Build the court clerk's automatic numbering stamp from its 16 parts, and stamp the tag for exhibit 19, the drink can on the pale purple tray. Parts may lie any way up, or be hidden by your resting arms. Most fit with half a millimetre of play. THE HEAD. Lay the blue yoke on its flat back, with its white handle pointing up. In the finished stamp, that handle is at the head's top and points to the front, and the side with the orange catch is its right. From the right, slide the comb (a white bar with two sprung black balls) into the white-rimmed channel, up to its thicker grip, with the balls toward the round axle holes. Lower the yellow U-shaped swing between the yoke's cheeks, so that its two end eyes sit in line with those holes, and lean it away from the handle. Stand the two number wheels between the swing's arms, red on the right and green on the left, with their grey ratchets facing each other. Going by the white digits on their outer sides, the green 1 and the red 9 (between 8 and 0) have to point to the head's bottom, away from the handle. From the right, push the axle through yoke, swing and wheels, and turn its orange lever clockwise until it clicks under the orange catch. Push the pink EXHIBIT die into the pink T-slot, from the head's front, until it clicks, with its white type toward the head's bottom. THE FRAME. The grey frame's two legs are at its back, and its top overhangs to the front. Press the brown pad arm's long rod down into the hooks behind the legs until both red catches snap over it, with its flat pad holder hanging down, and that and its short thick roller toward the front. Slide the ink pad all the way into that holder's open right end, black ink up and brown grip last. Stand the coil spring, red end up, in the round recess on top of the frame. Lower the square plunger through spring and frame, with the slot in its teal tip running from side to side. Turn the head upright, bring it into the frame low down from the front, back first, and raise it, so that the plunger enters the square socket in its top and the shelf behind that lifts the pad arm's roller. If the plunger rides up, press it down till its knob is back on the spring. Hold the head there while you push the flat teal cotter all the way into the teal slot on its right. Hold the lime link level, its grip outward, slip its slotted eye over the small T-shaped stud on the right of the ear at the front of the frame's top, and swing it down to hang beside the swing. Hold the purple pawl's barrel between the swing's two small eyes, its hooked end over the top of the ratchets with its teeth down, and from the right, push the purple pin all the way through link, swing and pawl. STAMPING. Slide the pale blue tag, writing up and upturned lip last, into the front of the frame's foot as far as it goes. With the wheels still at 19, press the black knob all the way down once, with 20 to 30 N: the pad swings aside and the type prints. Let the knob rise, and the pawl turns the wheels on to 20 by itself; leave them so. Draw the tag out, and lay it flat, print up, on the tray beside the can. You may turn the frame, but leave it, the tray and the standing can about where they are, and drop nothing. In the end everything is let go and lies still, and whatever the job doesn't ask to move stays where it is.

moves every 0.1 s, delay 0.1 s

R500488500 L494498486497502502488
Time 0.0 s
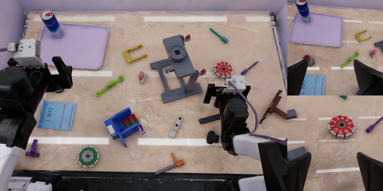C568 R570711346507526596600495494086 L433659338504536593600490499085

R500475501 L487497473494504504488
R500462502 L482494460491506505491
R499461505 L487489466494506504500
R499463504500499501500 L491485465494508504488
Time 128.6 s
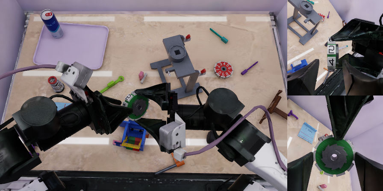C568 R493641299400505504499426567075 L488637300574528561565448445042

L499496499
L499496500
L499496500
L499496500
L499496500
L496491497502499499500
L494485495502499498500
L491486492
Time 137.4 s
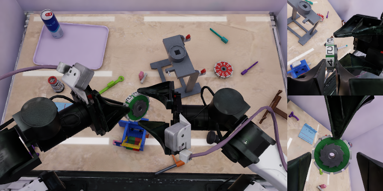C568 R497639298400504503499425566085 L489636300575527561565449443016

R517514500497500497500
R520511503498501498500
R517513504498501498500
R510515501497500497500
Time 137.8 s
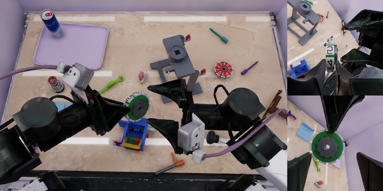C568 R503635299400501506503423564085 L489636300575527561565449443016

R501520499495499496500
R499523501495499495500
R499523502494500495500
R499523502494500495500
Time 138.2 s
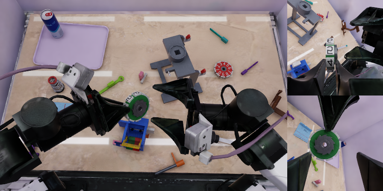C568 R503635298400501504502423563085 L489636300575527561564449443016

R499521502495500496500
R499515502496500497500
R499508502
R500502501
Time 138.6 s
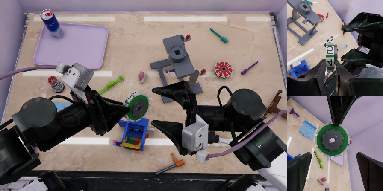C568 R503640298400505504499426567085 L489636300575527561564449443016

R500499501
R500498500
R500498500
R500498500
hold
R500498500
R500498500
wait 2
R507501503497505500500 L499504500496498503490
R513504506494509501500 L498509500493497506490
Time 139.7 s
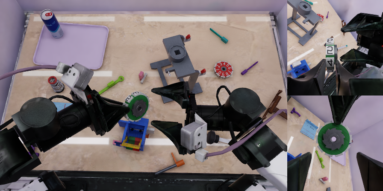C568 R503641298400505504499426568085 L488636300575527561565449443016

R519506508491514501500 L498514501490496509490
R522508509487516501500 L498520502488495511490
R527507509485520502500 L499532502484494516490
R532510510482522502500 L499539501482493519490
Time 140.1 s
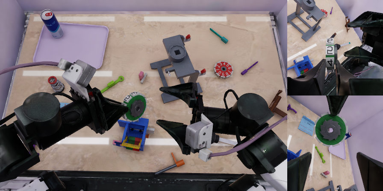C568 R509641300401504516509430571085 L487638300570538560571451449016

R537514509480524502500 L500544501480493521490
R539514509480525503500 L499547500479492523490
R538516509479525503500 L497548499478492523490
R538518509478525503500 L496546498479492523490
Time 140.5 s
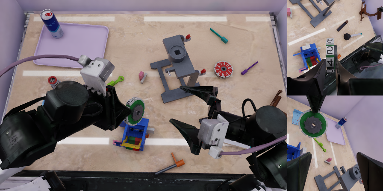C568 R520643302407504537527440575085 L489649302557561555582459459016

R539510508479525504500 L494546497479492523490
R540503507481525505500 L494545496479492524490
R540503506482525505500 L494545496479492524490
R539501505483524506500 L493545495479492525490
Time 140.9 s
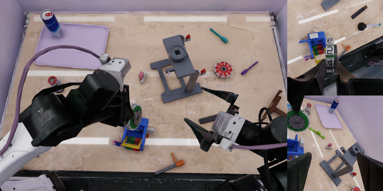C568 R532644303418508557547453575085 L490660303540580544591471470016

R539502504483524506500 L490545496479491525490
R538506504482523505500 L486543497479490525490
R538507504481523505500 L488544498481492525490
R537509505481523505500 L491545497481493525490
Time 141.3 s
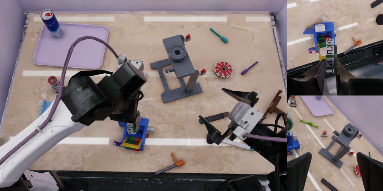C568 R544646306432515572565466568085 L491672304521593530597486478016

R537509504481523505500 L491543495487496519490
R537509503482523505500 L491540493492497513490
R538509503482523505500 L488526491496498509490
R538508503483523504500 L488517492497497507490
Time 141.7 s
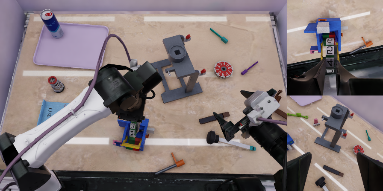C568 R555649307450525583581479555085 L491683305509597521598496480016

R538508502483523504500 L490508494499497505490
R538508502484523504500 L490507494499497505490
R538508501484524505500 L489507493498497505490
R537507501484523505500 L488507493498497506490
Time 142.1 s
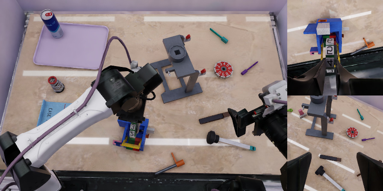C568 R568653309469537588592489537085 L492683305509597522598496481016

R525504499489517504500 L488506493498497505490
R522504499490515503500 L490503494499498504490
R518505497491513503500 L493501494499499503490
R520503498491513503500 L496498496
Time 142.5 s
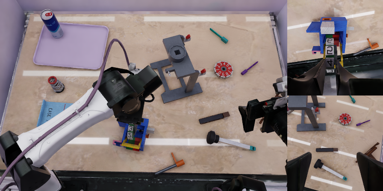C568 R575656309481547586597495524085 L489685304504598521599499483016

R517501499493511502500 L498498497
R514500500495509502500 L500499498
R511498499496508501500
R511495500498508501500
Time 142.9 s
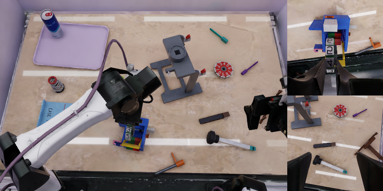C568 R579658309487553584599499516085 L488685304503598520599500483016

R511494501498508500500
R512495501498507500500
R512496502497507500500
R510495501498506500500
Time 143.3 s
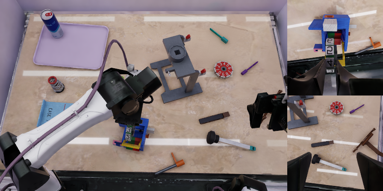C568 R582659310491556582599499511085 L488685303503598520599500483016

R506494500500504500500
R503493499501503500500
R503492499501503500500
R502493500
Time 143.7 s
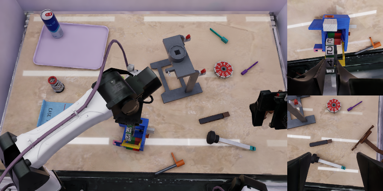C568 R583659310493558581600500509085 L488685303503598520599500483016

R502493500
R501493499
R501496499
hold
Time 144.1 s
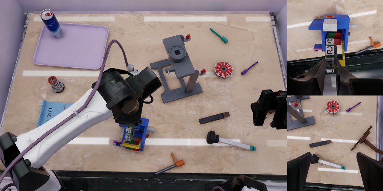C568 R584658310494557582600500507085 L488685303503598520599500483016

hold
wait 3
L503503502501500498490
L505506503501500497490
L505506503501500497490
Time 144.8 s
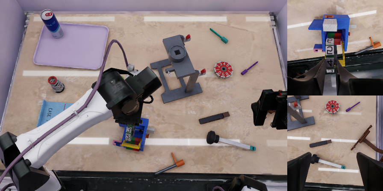C568 R584657310494557582600500507085 L489685304504598521599499483016

L504509501
L502512499
L501512498
L499512497
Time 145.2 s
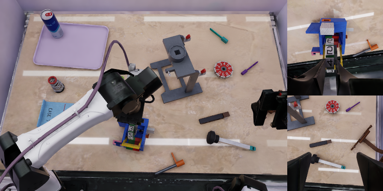C568 R584657310494557582600500507085 L490686305505597522599498483016

L498511496499501501490
L497511495
L497509496
L498507497
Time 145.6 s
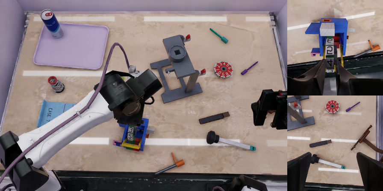C568 R584657310494557582600500507085 L490688304505598521599499483016

L498505498
L498505498
L498505498
L498505497
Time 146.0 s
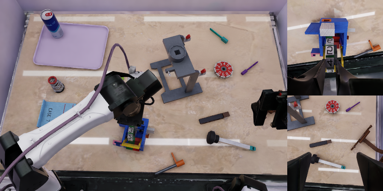C568 R584657310494557582600500507085 L490689304505597522599499483016

L498504498
L499503499
hold
hold
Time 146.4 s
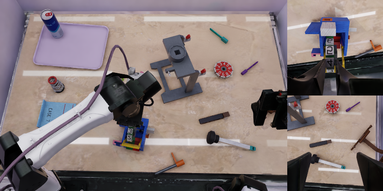C568 R584657310494557582600500507085 L489690304504598521599499483016

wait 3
L502503500500500499490
L503506500
L502509499
L500511497499499500490
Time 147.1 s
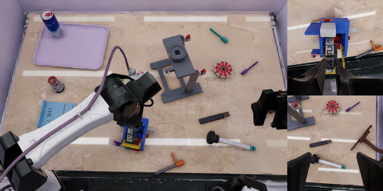C568 R584657310494557582600500507085 L489691304505598521598499483016

L500507498
L501503499
L499501502
L496502504500500498490
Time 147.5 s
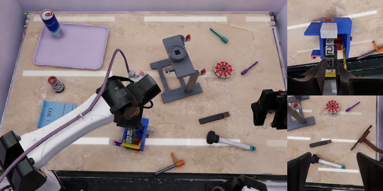C568 R584657310494557582600500507085 L489693303504598521598500482016

L493503503
L492503502499499499490
L494501502
L496501502
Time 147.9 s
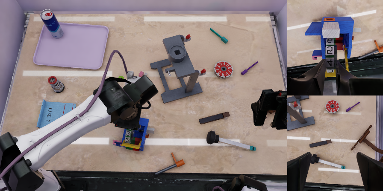C568 R584657310494557582600500507085 L487694303505598520598499482016

L502504501500499499490
L505507499501499498490
L504511499
L502513499501498499490
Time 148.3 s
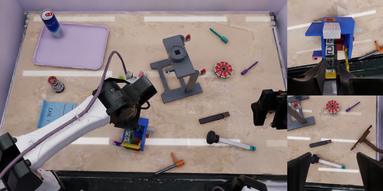C568 R584657310494557582600500507085 L487696302506598521598498482016

L502515497
L502516496
L502513497502498500490
L502511499502497499490
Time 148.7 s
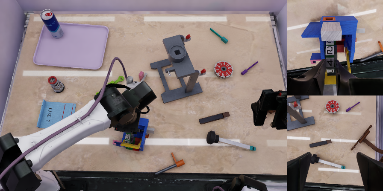C568 R584657310494557582600500507085 L487701300506598520598498480016

L501509500502497499490
L500509500502496499490
L501507501502496500490
L500506501501497500490
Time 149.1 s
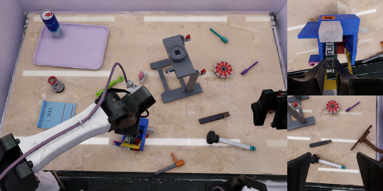C568 R584657310494557582600500507085 L486703299506598520598498480016

L499507500501497501490
L497508499500497502490
L497507500500497502490
L498505501500497501490
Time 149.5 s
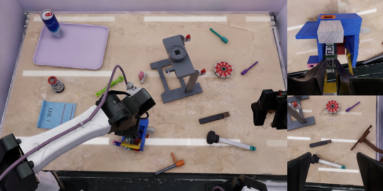C568 R584657310494557582600500507085 L486705299506598520598498480016

L498504501500497501490
L498503501500497501490
L498503501500497502490
L498503501500497502490
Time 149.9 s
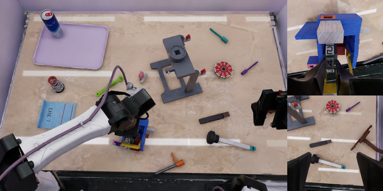C568 R584657310494557582600500507085 L486705299506598520598498480016

L498503501500497502490
L498503501500497502490
L498503501500497502490
L498503500
L498503500
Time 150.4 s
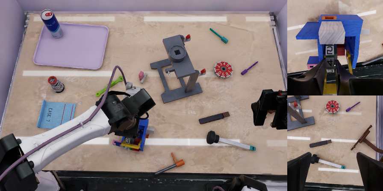C568 R584657310494557582600500507085 L486705299506598521598498483016

L498503499
L498503499
L498503499
L499501500
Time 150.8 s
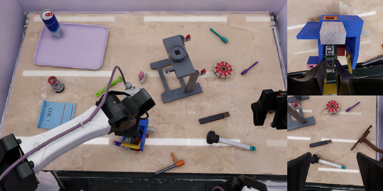C568 R584657310494557582600500507085 L486705299505598521599498483016

L500500500500500500490
L500500500500500500514
L500500501500500500507
L500499501500500500506
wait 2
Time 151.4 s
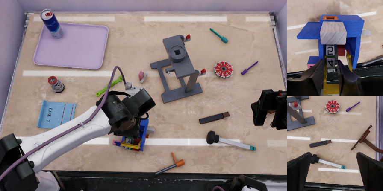C568 R584657310494557582600500507085 L486705299505598521599499483023

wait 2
L501496501
L502493501
L500488498
L498482496500500500500
L499475496
L500469495
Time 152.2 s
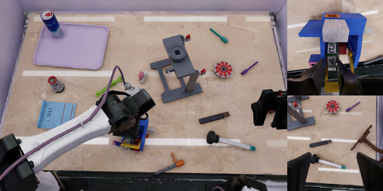C568 R584657310494557582600500507085 L485704298503598520599500484023

L501465495
L502463494502500497500
L502469496502500496500
L501476497503500496500
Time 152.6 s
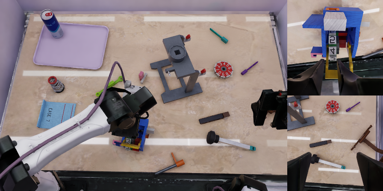C568 R584657310494557582600500507085 L485697297502598519599501483023

L500483498502500497500
L502485499503500496500
L503486500503500496500
L504486501503500495500
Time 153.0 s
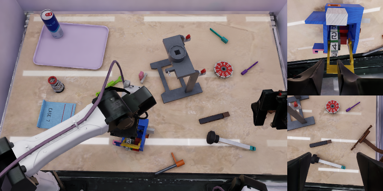C568 R584657310494557582600500507085 L484696296502598519599502483023

L504486501503500496500
L503490501502500497500
L502496500
hold
